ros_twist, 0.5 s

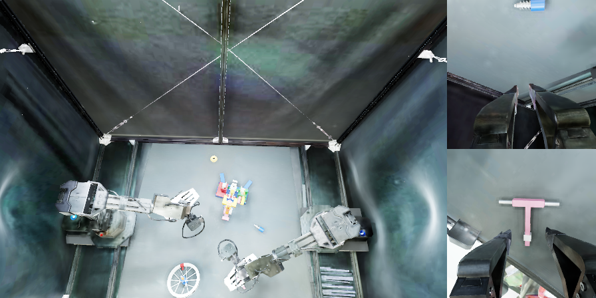R -196 -83 69, -5 16 -99, 65 -75 -15, 37. L 94 170 153, 42 18 -89, -62 77 -14, 13. Camera -202 5 1269, 43 -2 -90, 2 -100 3

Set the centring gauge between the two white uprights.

right_twist: {linear: {x: -0.007, y: -0.005, z: -0.027}, angular: {x: -0.22, y: -0.07, z: 0.00}}
right_gripper: {position: 0.038}
left_twist: {linear: {x: 0.000, y: 0.000, z: 0.000}, angular: {x: 0.00, y: 0.00, z: 0.00}}
left_gripper: {position: 0.013}
